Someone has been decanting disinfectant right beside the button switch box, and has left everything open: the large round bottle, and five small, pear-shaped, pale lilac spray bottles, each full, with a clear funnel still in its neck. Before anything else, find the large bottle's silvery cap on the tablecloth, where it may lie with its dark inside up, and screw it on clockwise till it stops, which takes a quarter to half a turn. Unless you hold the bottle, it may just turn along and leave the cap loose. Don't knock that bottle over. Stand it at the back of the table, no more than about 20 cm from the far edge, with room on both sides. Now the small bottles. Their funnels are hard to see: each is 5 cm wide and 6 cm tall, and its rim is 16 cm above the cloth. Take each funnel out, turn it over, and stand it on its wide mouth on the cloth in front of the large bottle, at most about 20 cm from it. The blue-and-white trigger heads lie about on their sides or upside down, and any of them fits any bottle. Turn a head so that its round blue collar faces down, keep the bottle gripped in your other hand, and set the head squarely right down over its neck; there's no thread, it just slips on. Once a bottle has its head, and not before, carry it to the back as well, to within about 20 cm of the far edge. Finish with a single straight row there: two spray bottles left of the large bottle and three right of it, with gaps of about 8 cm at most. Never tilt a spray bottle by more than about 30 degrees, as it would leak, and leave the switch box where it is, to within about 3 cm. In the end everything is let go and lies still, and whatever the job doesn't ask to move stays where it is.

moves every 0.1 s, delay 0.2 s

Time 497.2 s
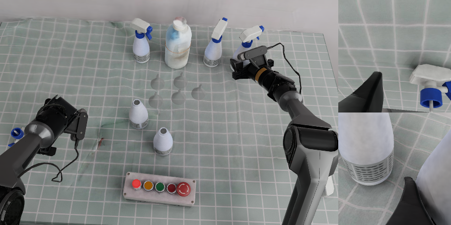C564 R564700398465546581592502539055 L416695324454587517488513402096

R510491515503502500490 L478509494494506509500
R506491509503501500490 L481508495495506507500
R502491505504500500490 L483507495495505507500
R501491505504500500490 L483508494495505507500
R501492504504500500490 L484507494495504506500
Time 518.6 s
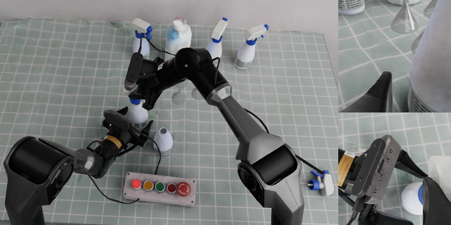C564 R479666342436577509517502599025 L482703344546534582588499452082

R501498504 L501499503
R501498504 L501499502
R501498504
R500497503 L501500501500500500464
R500498503 L501500500500500500464
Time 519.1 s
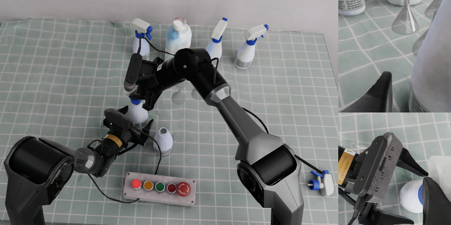C564 R480666342438577510517501598025 L482703344545534582588499452075

R500499502 L500500500500500500478
L500500500500500500491
L500500500500500500491
L500500500500500500491
hold
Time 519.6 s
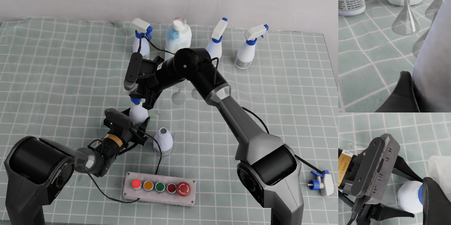C564 R479665343437577512518500598025 L482703344545534583588499452056

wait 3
R501500498
R502501497
R501505497
R501507498
R500509499
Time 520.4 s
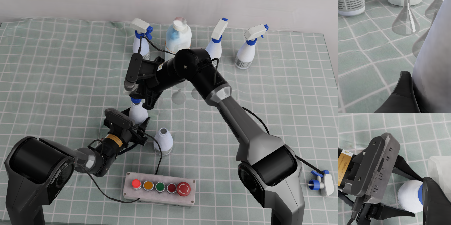C564 R480667342438577512519500598025 L482703344545534583588499452056

R499508499501499501490
R499507499
R499505499
R499504499
R499503499
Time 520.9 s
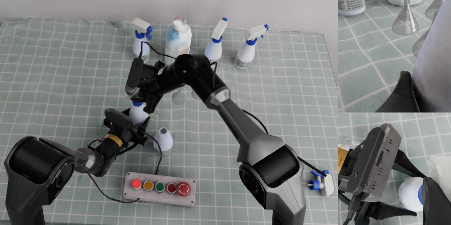C564 R480670342438578512519500598025 L482703344545534583588499452056

R499504499
R499506499
R499508499
R500509499
R500508499
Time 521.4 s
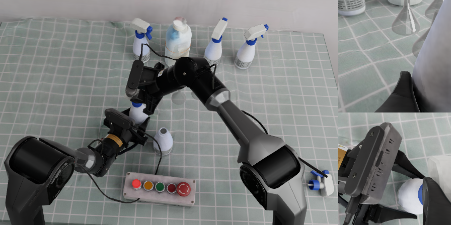C564 R480672343437577513519499598025 L482703344545534583588499452056

R500506499
R500504499
R500503499
R500503499
R500503499
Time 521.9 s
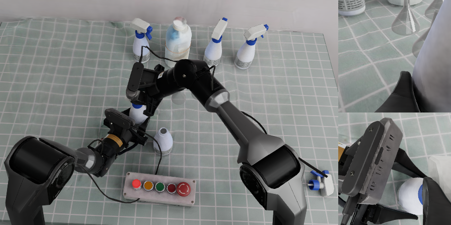C564 R480674342437577513518499598025 L482703344545534583588499452056

R500503499
R500502499
R500502499
R500502499
hold
hold
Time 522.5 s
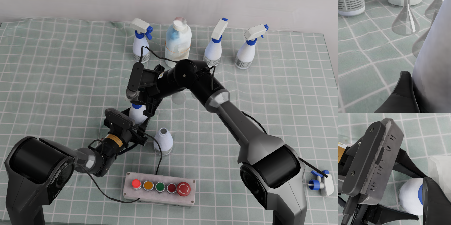C564 R480674342437576513518499598026 L482703344545534583588499452056

hold
hold
R500501499500500499520
R500501499500500499520
R500500499500500500514
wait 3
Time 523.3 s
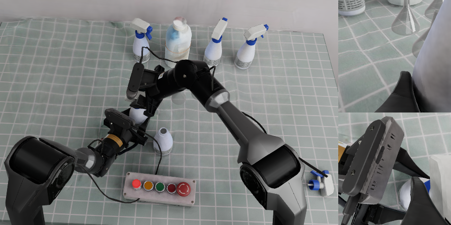C564 R480674342437577512518500598044 L482703344545534583588499452056

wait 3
R504493500
R508488500
R515481499
R520475498
R531477497498506500540 L500498500
R538480496496511500540 L501495500
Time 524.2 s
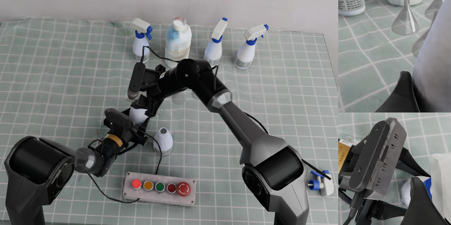C564 R482670341437576512518499598044 L482703344545534583588499452056

R542489494493517499538 L501491499
R542496494492521499519 L501488499
R541502495492523499507 L500484500
R541503497493524499500 L499480502
R540504497494525500500 L496477509
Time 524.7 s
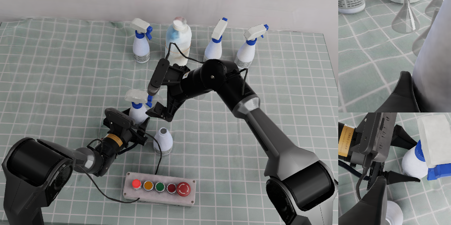C564 R497665337440578518538508592096 L482703344545537582588499452056

R540505497494525500500 L493474516504499498490
R540506497494525500500 L491472523505499498490
R540507496493524500500 L489471527506498498490
R540507496494524500500 L489473528507498498490
R540508495494524500500 L490475528507498498490
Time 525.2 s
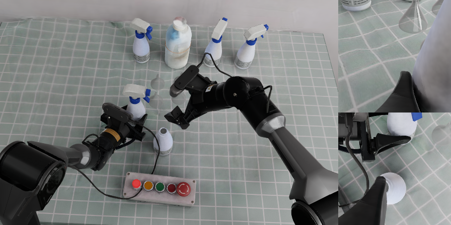C564 R514668332449581528568518572096 L479701349542540581589498454056

R540508495494525500500 L490476528506498498490
R540509495494525499500 L490480528505499498490
R540509495494525499500 L489483528505499499490
R541510494494524500500 L489484528505499499490
R541510494494524500500 L490484528505499499490
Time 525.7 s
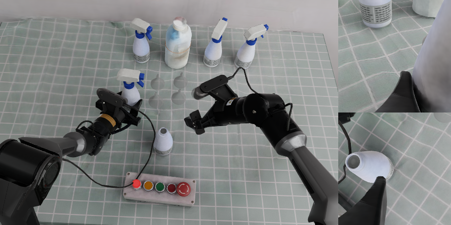C564 R528672328459584534586523546096 L475698358541539583590498456056

R540510493495524500500 L489483528505498499490
R540510493495524499500 L489483528505498499490
R540510493495525499500 L489483528505498499490
R541511492495525499500 L489483528505498499490
R541511492495525500500 L489483528505499499490
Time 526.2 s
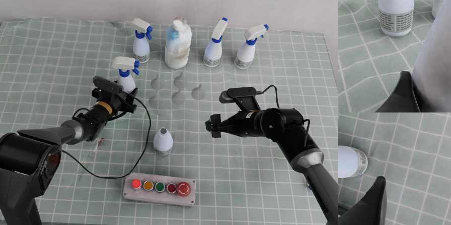C564 R544677322472588538596526510096 L470698369538539584591499460056

R540511492495524500500 L489483528505499499490
R540511491494524500500 L488482528505498498490
R540511490494524499500 L489482528505498499490
R540511489494524499500 L488481528505498499490
R540512488494524499500 L488481528505498499490
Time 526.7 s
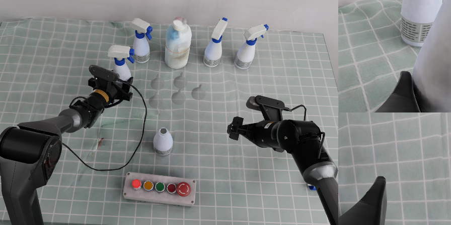C564 R558681318483591538594527479096 L467698378535540585593499462056

R540513486493524499500 L488481528506498499490
R539513485493524499500 L488481528506499499490
R539513485492524499500 L489481527505499499490
R539512484492523499500 L488481527505498499490
R539512484493523498500 L488481527505498499490
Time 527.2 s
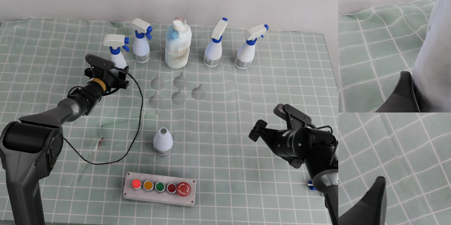C564 R574686312496594533580523444096 L462698389533540586594499465056

R538514483492524498500 L488481527506498499490
R538514483492524499500 L488481527505498499490
R538515483492524499500 L488481527505498499490
R538515482492524499500 L488481527505498499490
R538516482491524499500 L488482526506498499490
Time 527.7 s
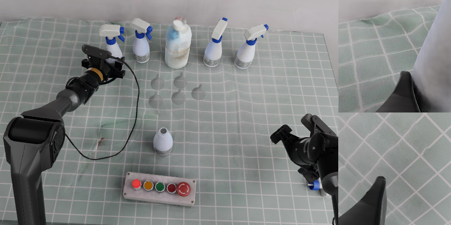C564 R587689307506596527559518422096 L458699397529540587595499468056

R538515481491524500500 L488483526506498500490
R537515481491524500500 L490487523505498500490
R536514482492523499500 L492490519505499500490
R526509488494516499500 L495488513505500499490
R524507489495514499500 L497487508505500499490
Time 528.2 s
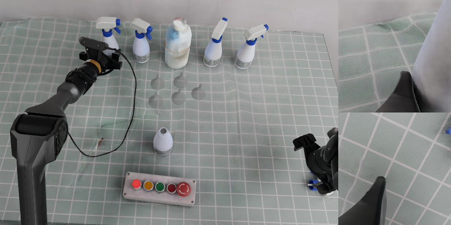C564 R601695299512598513528509404096 L454703406526540588596499472056

R523506491496513499500 L498487506506500499490
R523506490496514499500 L499489505506501500490
R518505492496511499500 L499490505505501500490
R516504493496509499500 L499491504504501500490
R514503494497508499500 L499492504504500500490
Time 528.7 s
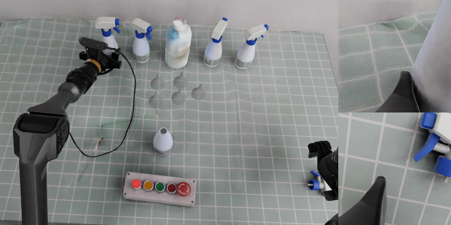C564 R608697296514599507513506401096 L454703407526538589596499472056

R514503494497507499500 L499494503504500500490
R513503495497507500500 L499495503503501500490
R511502496497506500500 L499495503
R511502495497506499500 L499496502
R511502494497506499500 L499497502
